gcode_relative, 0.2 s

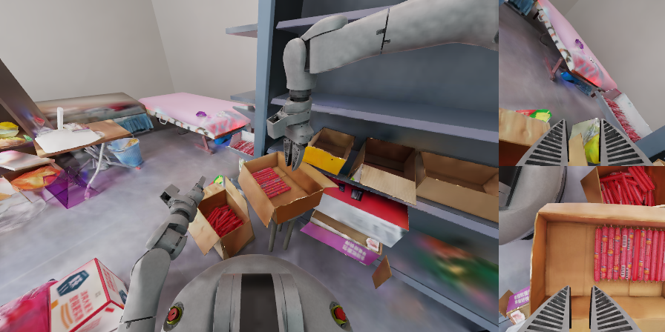R 507 -136 655, 6 -9 -99, 91 42 2, 25. L 583 253 503, 97 2 -23, 19 -65 73, 42. Base. Camera 39 24 986, 81 0 -58, 0 -100 0

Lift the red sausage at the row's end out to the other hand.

T1 G91 G1 X0.0 Y0.0 Z0.0 A0.0 B0.0 C0.0 S24.9
T2 G91 G1 X0.0 Y0.0 Z0.0 A0.0 B0.0 C0.0 S42.2
M100 (base) 9.8 0.3 -0.2
